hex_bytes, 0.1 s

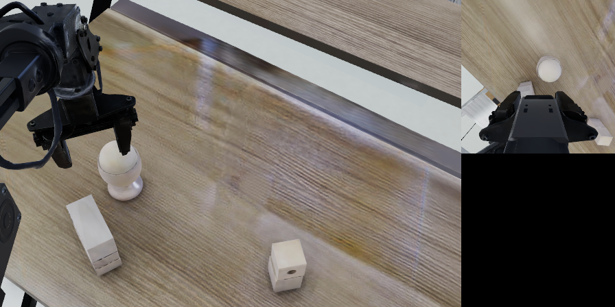R -141 470 359, 0 100 1, 95 0 32, 49. Camera 593, 0 80 60, 100 0 0

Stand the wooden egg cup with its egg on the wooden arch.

82C82287F8017F884601C
